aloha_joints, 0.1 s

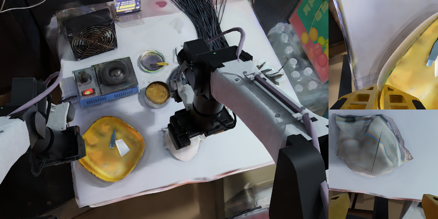R joints 17 90 59 -66 0 -5, 222 -122 76, -11 -2 -99, 37 -93 -2, 74. L joints 4 76 33 -42 20 -5, 200 151 30, 10 -33 -94, 12 -93 34, 3. Camera -5 3 711, 42 -7 -91, -3 -100 7
[0.078, 1.332, 0.580, -0.740, 0.350, -0.079, 0.04, 0.296, 1.562, 1.022, -1.146, 0.002, -0.084, 0.79]

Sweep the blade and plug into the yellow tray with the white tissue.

[0.076, 1.344, 0.576, -0.744, 0.335, -0.090, 0.27, 0.292, 1.515, 1.149, -1.274, 0.007, -0.089, 0.80]
